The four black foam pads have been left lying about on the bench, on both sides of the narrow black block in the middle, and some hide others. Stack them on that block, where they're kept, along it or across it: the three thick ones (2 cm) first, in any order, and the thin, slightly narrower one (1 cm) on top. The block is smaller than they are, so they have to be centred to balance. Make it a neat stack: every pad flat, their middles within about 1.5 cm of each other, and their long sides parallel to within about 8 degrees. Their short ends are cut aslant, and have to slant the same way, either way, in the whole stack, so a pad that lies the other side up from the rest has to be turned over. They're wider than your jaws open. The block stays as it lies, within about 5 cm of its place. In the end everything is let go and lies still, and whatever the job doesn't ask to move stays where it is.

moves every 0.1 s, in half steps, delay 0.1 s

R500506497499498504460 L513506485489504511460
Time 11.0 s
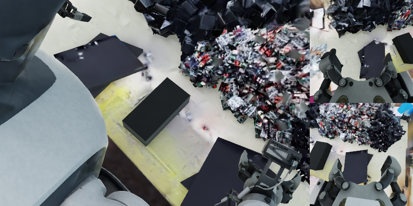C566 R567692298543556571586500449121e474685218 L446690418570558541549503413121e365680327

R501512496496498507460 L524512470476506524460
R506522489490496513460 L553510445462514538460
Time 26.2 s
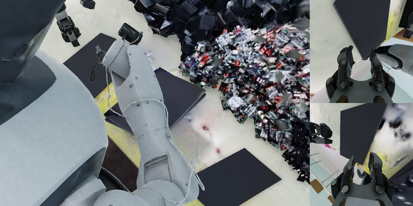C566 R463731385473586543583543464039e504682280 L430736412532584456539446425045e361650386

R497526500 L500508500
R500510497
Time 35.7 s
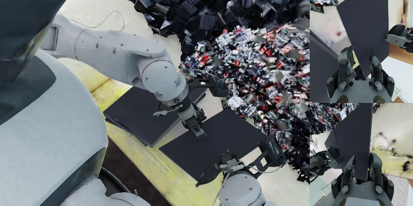C566 R545710306506581559551548429038e515653192 L527711326549583474524458412041e425670374

R406488596503480500500 L409492559497492500500e394518521
R408486597504482501500 L409494559496492499500e388516509
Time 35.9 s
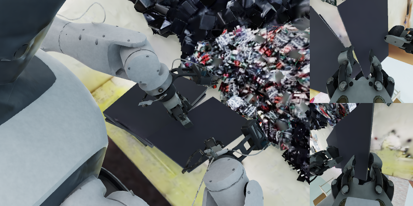C566 R536711315503581558555547431038e520656198 L518711333549584476527459413041e415671378

R408484600506482503500e512580589 L409496562496488499500
R405484600507482501500e504580598 L409496565497488500500
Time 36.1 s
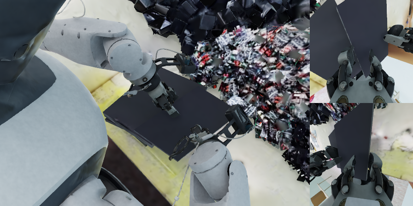C566 R528711324500582558559547434038e523663206 L509711341551583478531458415041e403672380

R405486600506484503500 L411496563497490500500
R415500587504484504500 L420508553497492500500e398488491
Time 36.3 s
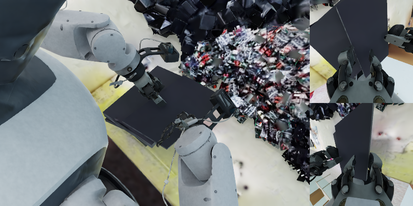C566 R522710331499581559561547436038e523669213 L502710347552583480535458416041e394671381

R426510576506486503500 L430518543497492500500e410490483
R452520542503490503500 L456526518
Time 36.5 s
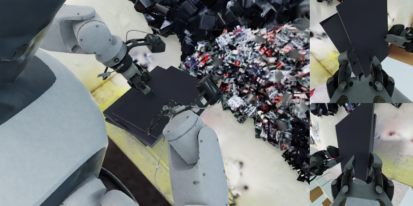C566 R513711341495581559564548440038e524675224 L492712356553583483539458418041e382669381

R473524518503494503500e470526513 L480530500
R487516507e475518503 L494518489
